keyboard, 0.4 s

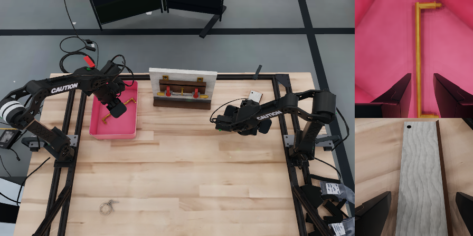R 295 1019 479, 33 71 62, 91 -5 -42, 66. L -269 983 511, 14 99 10, 64 -1 -77, 21. Camera 1041, -1 91 41, 100 1 0

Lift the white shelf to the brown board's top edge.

R> a2 f1 s6 i8 q1 l5 L> x1
